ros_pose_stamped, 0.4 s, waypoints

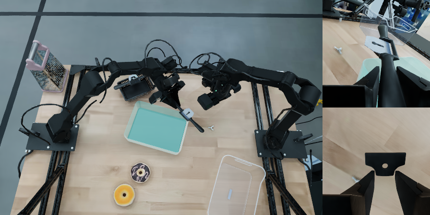R 156 -214 98, -3 -1 -100, 55 -84 -1, 22. L 130 -40 103, -79 -58 -20, -61 69 40, 18. Camera -298 21 1029, 41 1 -91, 3 -100 1
right_pose: {position: {x: 0.1562, y: -0.2137, z: 0.0980}, orientation: {x: -0.958, y: -0.286, z: 0.014, w: 0.000}}
right_gripper: {position: 0.0225}
left_pose: {position: {x: 0.1297, y: -0.0398, z: 0.1032}, orientation: {x: 0.388, y: -0.669, z: 0.068, w: 0.630}}
left_gripper: {position: 0.0184}

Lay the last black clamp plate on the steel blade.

right_pose: {position: {x: 0.1282, y: -0.1547, z: 0.1264}, orientation: {x: -0.724, y: -0.689, z: 0.007, w: 0.000}}
right_gripper: {position: 0.0115}
left_pose: {position: {x: 0.1296, y: -0.0399, z: 0.1035}, orientation: {x: 0.388, y: -0.670, z: 0.069, w: 0.630}}
left_gripper: {position: 0.0000}
